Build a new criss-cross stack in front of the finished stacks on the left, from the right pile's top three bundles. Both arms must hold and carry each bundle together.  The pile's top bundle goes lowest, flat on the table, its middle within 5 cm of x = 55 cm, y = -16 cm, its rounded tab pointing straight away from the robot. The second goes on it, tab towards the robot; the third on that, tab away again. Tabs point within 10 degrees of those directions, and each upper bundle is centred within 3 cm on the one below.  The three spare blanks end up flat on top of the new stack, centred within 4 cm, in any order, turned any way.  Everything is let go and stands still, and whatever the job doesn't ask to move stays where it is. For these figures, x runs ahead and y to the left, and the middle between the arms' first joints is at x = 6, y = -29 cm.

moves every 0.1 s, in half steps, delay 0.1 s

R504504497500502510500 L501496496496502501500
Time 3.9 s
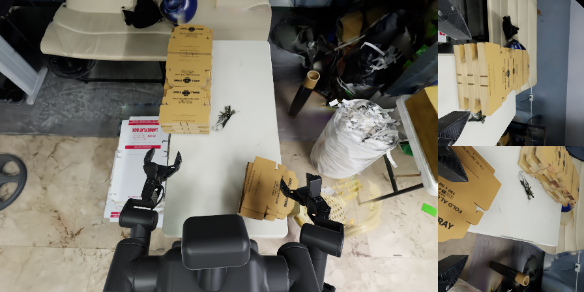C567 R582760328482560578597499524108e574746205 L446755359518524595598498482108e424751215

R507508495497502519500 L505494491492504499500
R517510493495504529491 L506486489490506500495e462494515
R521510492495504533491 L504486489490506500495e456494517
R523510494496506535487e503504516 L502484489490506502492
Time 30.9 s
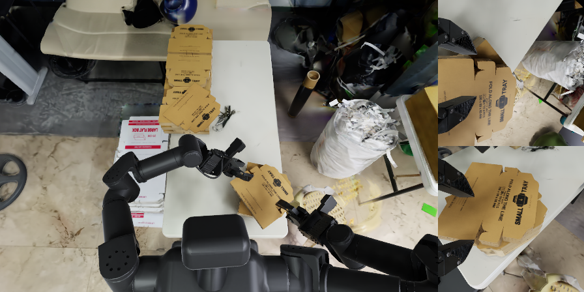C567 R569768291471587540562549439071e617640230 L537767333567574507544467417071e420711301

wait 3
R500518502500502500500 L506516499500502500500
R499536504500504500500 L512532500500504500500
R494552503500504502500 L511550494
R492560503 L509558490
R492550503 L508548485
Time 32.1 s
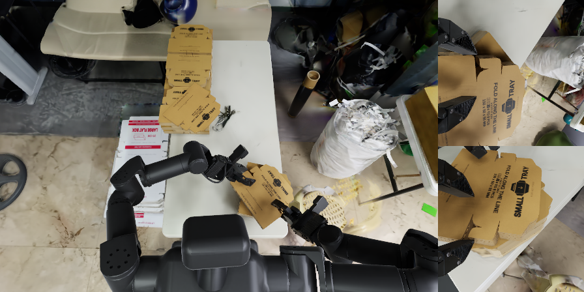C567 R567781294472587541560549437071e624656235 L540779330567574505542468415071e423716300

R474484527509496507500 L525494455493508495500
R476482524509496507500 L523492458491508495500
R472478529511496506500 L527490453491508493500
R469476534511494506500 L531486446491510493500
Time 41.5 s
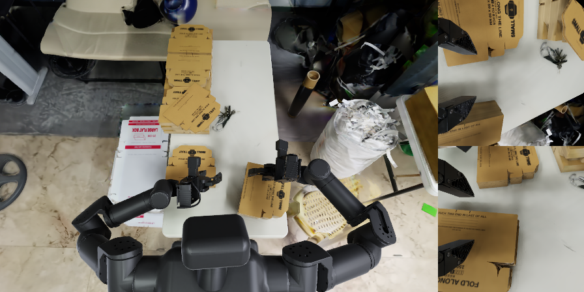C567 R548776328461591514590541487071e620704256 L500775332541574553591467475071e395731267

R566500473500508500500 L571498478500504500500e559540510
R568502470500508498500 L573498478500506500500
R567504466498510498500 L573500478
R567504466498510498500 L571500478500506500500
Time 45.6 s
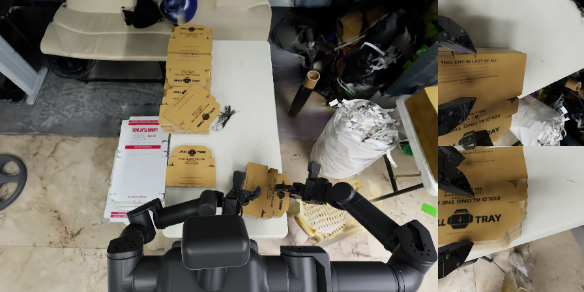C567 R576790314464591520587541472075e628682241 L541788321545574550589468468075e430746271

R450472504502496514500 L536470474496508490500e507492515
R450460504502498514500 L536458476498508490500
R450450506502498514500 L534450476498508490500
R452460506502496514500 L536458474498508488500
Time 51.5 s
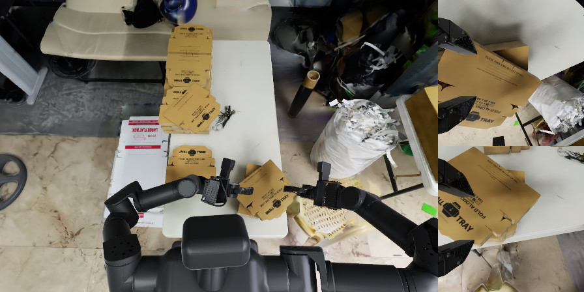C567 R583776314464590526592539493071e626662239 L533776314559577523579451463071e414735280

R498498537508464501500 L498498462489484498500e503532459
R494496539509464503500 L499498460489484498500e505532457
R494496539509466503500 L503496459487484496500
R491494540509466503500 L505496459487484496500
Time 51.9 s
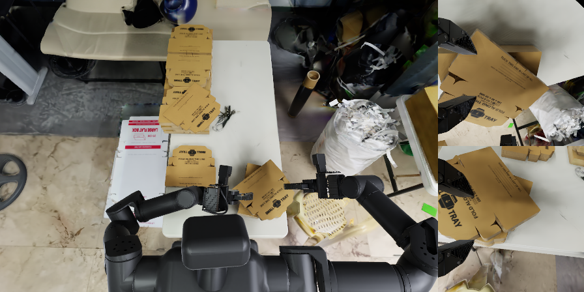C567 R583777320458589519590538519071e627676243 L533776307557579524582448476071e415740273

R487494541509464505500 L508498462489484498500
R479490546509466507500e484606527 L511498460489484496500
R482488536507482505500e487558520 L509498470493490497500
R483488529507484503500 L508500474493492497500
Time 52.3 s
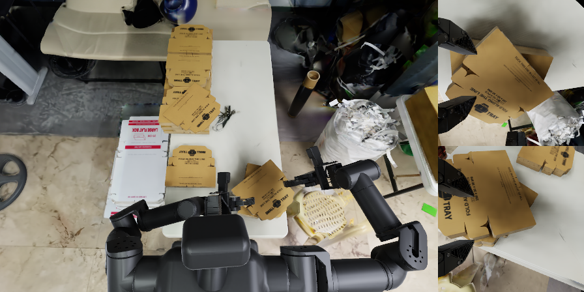C567 R581777326453587513583539540071e626693246 L534776301556579525583445488071e417744267

R491496520504480501500 L509498480493492497500
R487496518505482503500 L510500476493492497500
R489496516505486503500 L509498480496494499500
R494498511502492502500 L506500485
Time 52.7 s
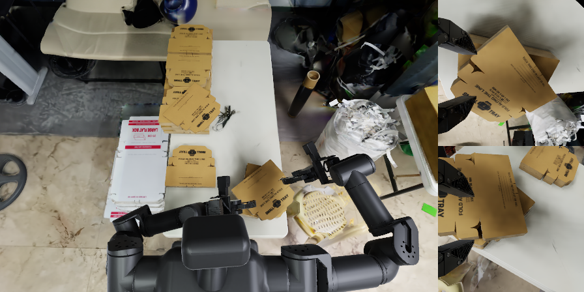C567 R580776328451587509577538551071e624697249 L535776297555579525583444495071e418747263

R493498509500492502500 L507498491498496498500
R493498509502490502500 L507500491498494498500
R492498512502488502500 L508500485496496499500e504502497
R492498512502488502500 L508500485496496499500e504500499
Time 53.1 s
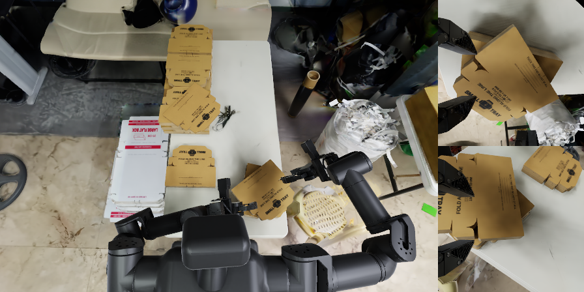C567 R579776330450586506573538557071e623698251 L536776296555579526582443498071e420748262

R491498510502492502500 L504498489
R495498507 L503498493
R498498502
R498498502
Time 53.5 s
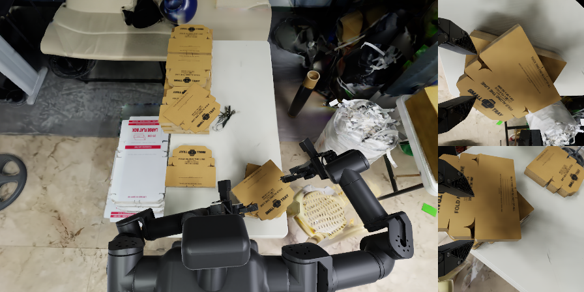C567 R579776331449586505571538560071e623699252 L536776295555580526582443499071e420748262

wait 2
R496516499 L502516500
R491534497500502500500 L504534501
R488552492 L503552504
R488560488 L503560504
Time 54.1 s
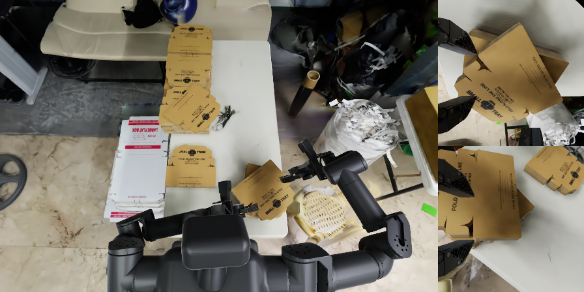C567 R577781331449586506571538559071e622700252 L538780295556579526582442499071e420748261

R490550488 L505550505
R487536486 L507536507
R481516485498500502500 L514512510500502498500
R472506480497498505500 L514498512
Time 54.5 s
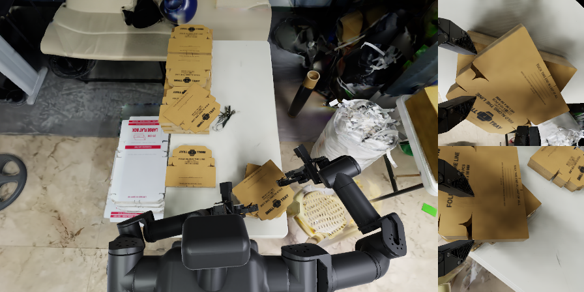C567 R575789328449586505571539559071e622703251 L539788296556579525582443499071e421748260

R468500481497498507500 L514488514501500496500
R457500475494496511500 L515486516503498495500
R460500476494496511500 L513486514503498495500
R455498473494494511500 L515482516503498493500
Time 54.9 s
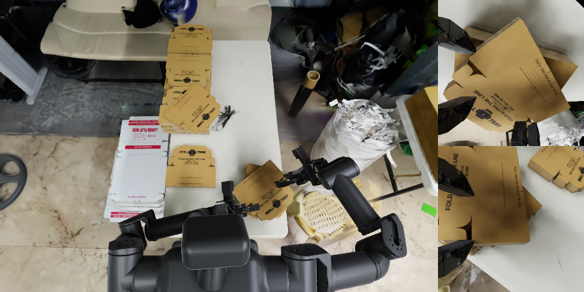C567 R574789328449586506571538559073e622704251 L540787297556579525582442499073e422748261

R446496470492494513500 L517478517505498493500
R449490472492494513500 L517472519505498493500
R449482474492494513500 L515466520505498491500
R449472476494494515500 L515454518505500491500
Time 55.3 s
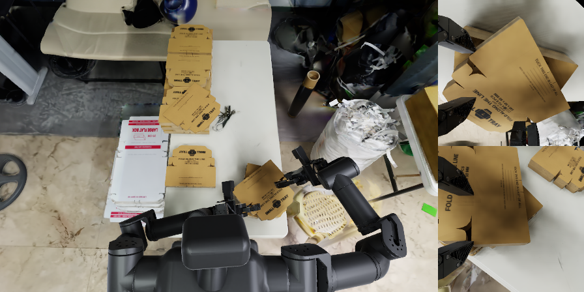C567 R574788328450586506572538559075e622703251 L541787296556579524582443499075e422749261

R449464476494494515500 L515444520505498491500
R453476475494494513500 L516450522507498491500
R455488475492494512500 L516462522507498491500
R455494473492494512500 L516468522507498491500
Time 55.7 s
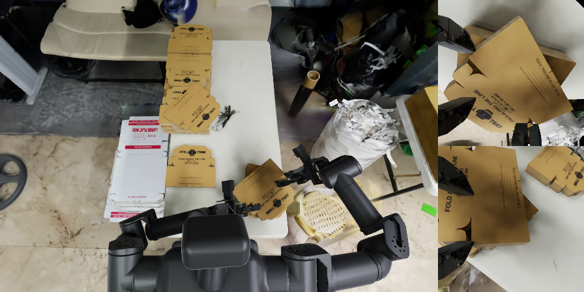C567 R574784328449586506571538559075e622702251 L541784296556579524582443499075e422748262

R455494475494494513500 L516468522507498493500
R455496473494494513500 L516470522505498493500
R455496473492494513500e496514499 L515470520505498491500
R455496473492494513500e496516499 L515470520505498491500
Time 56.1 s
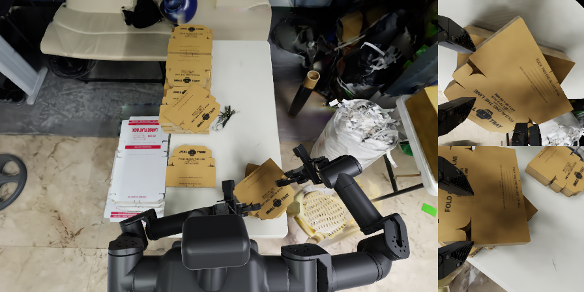C567 R574784328449586506571538559075e622702251 L541784296556580524582443499075e423748262

R453498473494494513500 L516470522507498491500
R455498471492494512500 L515472520507498491500
R455498471492494512500 L515472520507498491500
R453496473494494513500 L514472520505498491500
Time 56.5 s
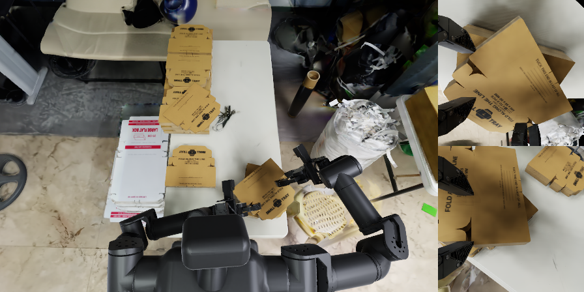C567 R574784328449586506572538558075e622703251 L541784297556579525582443499075e422748262

R436496478494496513500 L497472529505500493500
R420496481492500513500 L478472538505502493500
R403492490492504513500 L458472552507502495500
R395488493494506515500 L451470557506502497500
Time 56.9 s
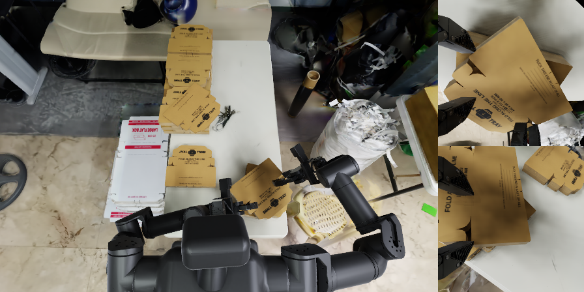C567 R569785329450586508574538555075e620707252 L534784299556580523582443498075e417746264

R405488492494502515500 L464470551505502495500
R407488489494502515500 L466470550507504495500
R397488491494504515500e473534523 L458472550505504495500
R395486493494504515500e475528522 L456472552505504495500
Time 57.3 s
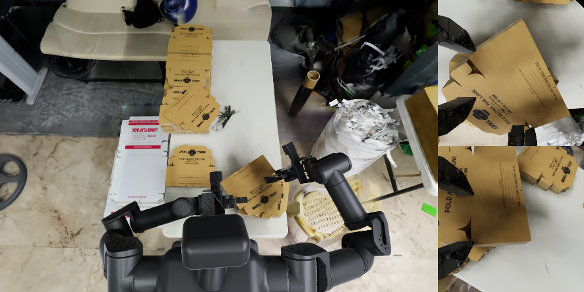C567 R559784333451586513578538549075e615715256 L523785306554582521584446496075e408741266

R399488491492504515500 L458470552507504495500
R395490491492504515500 L456472552505504495500e463472506
R397486491494504515500 L458474552505504495500e468474505
R395484491494504515500e479514520 L460474551505504495500
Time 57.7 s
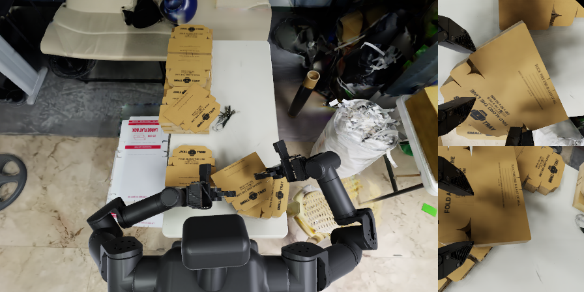C567 R548784336452586517583537542075e610720260 L511784313553583519585448492075e399734268

R391484492494504515500e486504523 L456474550503504495500
R400488486494502513500 L463472547503504493500
R398490487494502513500 L463472547505504495500
R393488490494504513500 L459474547503506495500
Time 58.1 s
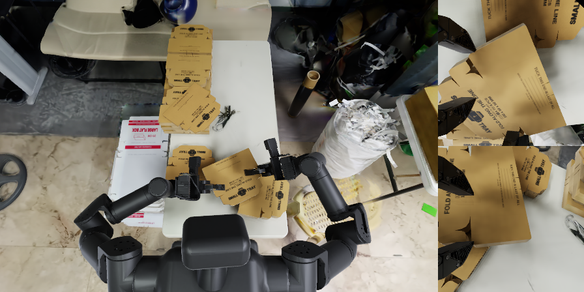C567 R538784340454586522586538535076e607722263 L499785319551584517586450490075e393728269

R394488487494502515500e473518519 L463476545503504495500
R395488489494502515500e471520519 L465476546503504493500
R393488490496504513500 L467478542501506494500
R393486490496504513500 L468478542501506494500
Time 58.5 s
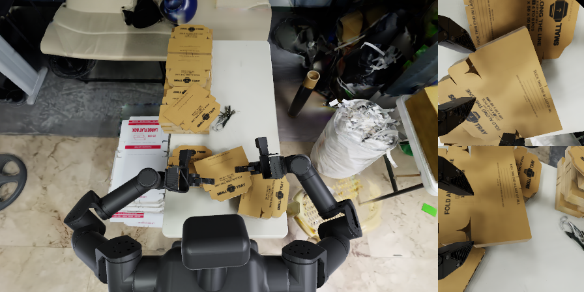C567 R526784344455586526589538527076e601726266 L486786327549586516587452487075e388722270

R392488488496502513500 L470480541503506493500
R389490490496502513500 L468480542503506493500
R391488490496502515500 L472480541501504494500
R393490490496504515500 L475480543501506492500
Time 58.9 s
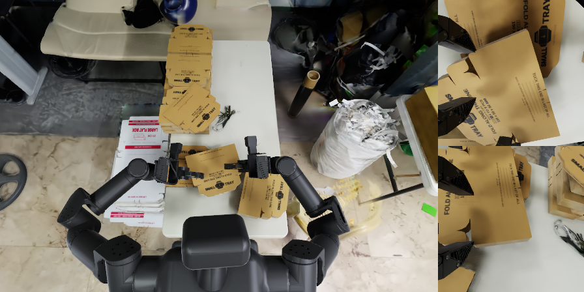C567 R515785347458586530590538519076e593731269 L474787334547587514588455485075e386718272

R390492494496504513500 L475482543503508491500
R391494490496502513500 L478482540503506491500e509496517
R391492494498502512500 L481482542501506492500e511498518
R394494498498506511500 L485484541500506490500
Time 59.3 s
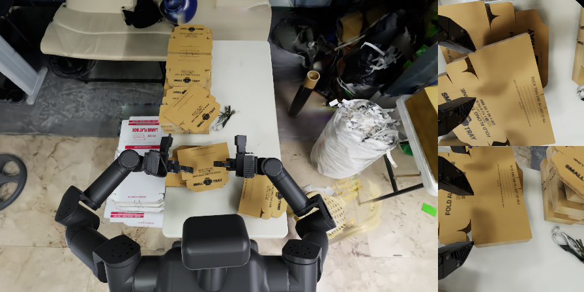C567 R503787350460585533591539511076e584736271 L462790342545588513589457481075e386715275

R396494495498504511500 L488482538500506490500
R394490498500504512500 L489482540502506489500
R395490501500506510500 L491482542502508489500
R410488493498500511500 L507480529500506490500
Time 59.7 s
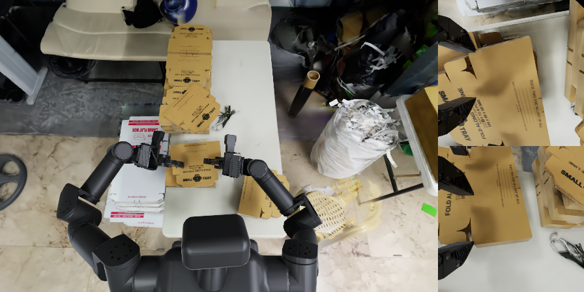C567 R492789353463585537592539502076e575739273 L450792349544589512589459479075e388714278

R431498489500496510500 L521488519500504490500
R448510493501498508500 L532502511500506488500
R458510489499498508500 L525504506500504490500
R469506485497496507500 L521498505501502492500
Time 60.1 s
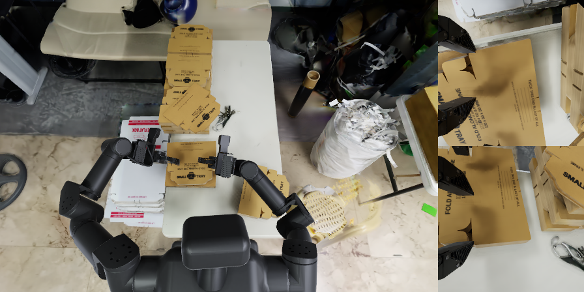C567 R488793354464585538592539500075e570740273 L446796353543590512589461478075e389713281

R480502491499496504500e507494507 L517496503501500494500
R487502492e511492506 L511498502
R491498493501496504500 L505500503499500496500
R491498495 L502502502
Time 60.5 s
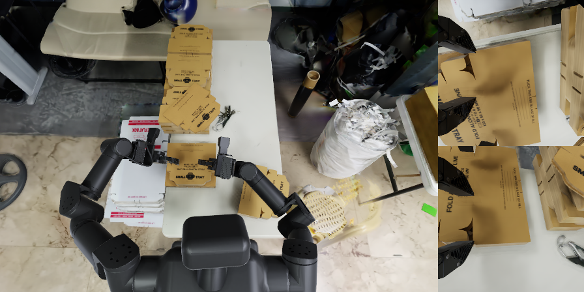C567 R488795353464586537592539500073e571740274 L445796353544589512589459478073e390713281

R495500497500500500500 L500502500500500500500
R499500496 L496500501
R502502498 L494502501500500502500e494488501
R506504497 L490502502e492488501
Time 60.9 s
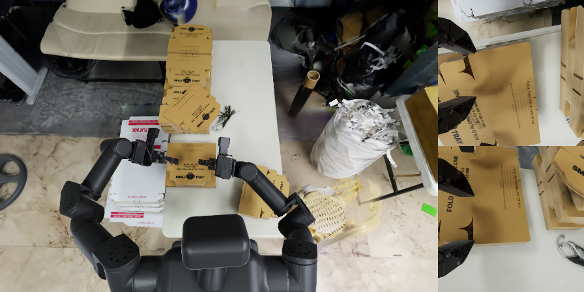C567 R488795353464586537592539500072e572740274 L445797354544589512589460478071e390712281

R508506499498500498500e513492506 L486502502
R508504499e509492507 L490500502
R505500503 L494500501
hold
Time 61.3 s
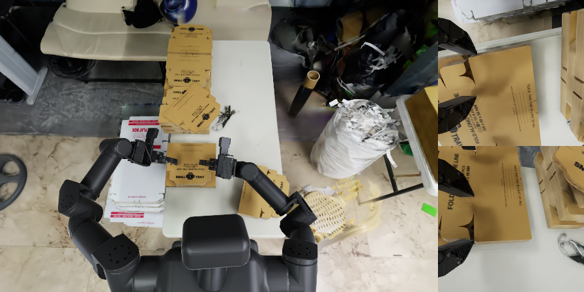C567 R489795353464586536592538500071e573739274 L444797354543589512589460478071e389711281

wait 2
R512480498 L486476502
R524462496 L476456504
R549448488502502502500 L510442496504500499500
R565446477502504500500 L552442483
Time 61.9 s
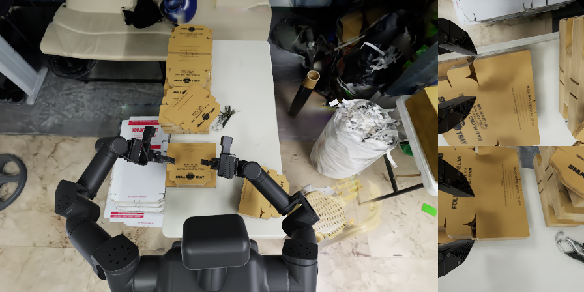C567 R493789351464586536592539500071e578738273 L442790354542590513590461478071e387710281

R572464472 L574464471504504497500
R566480471502504502500 L570482472504506499500
R566490471500506500500 L568490472502506500500
R564494469 L570490472502506498500
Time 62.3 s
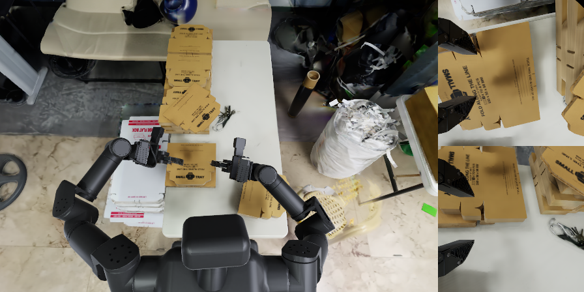C567 R507784345466586538592538497071e589736266 L456785349543589514589461475071e387711279

R564492473500504500500 L572494470
R566494473e545490452 L570496470502504500500
R564498469500504500500e544490448 L574496469502506500500
R564500469500506500500 L574496467502506498500
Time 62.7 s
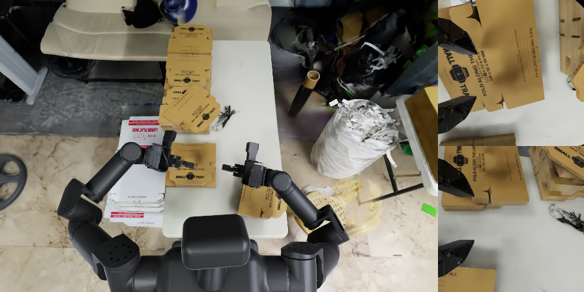C567 R520782340466586539592538495071e598734257 L469784344543589515588462472071e389714279

R566500469 L572498468502506498500
R566500469500504500500 L570500468502506498500
R568502470500506500500 L574500469502506498500
R564504469 L572502470502506498500
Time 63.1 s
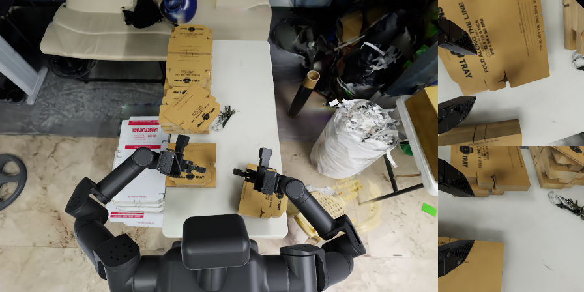C567 R532782335467585541592539492071e608728248 L483783339544588515587462468071e393718281

R566504469498504498500 L572500468
R568502468498506498500 L572500468502504500500
R566502469 L572500468502506498500e537534502
R565504467500504500500 L572502468502506498500e539534502
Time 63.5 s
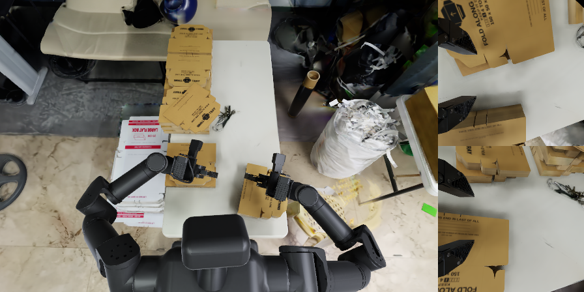C567 R545782329469586541592539490071e616719239 L497783333545588515586462465071e400723282

R568504468e530448450 L570500470502504498500
R567506466498504498500e524452451 L570498470504504497500
R565504467498506498500 L570500468502506498500
R567504466500506498500 L572502468502506498500
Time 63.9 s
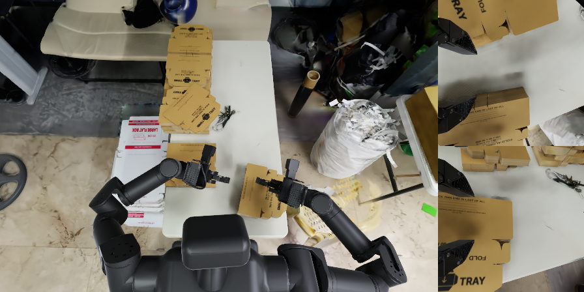C567 R557781324469585542591539487071e621710229 L510783327547587515584462462071e408728283

R565506467 L570500470
R565506467498504498500 L568502470502504500500
R562504471498506498500 L564500471502506500500
R555502477 L553500475
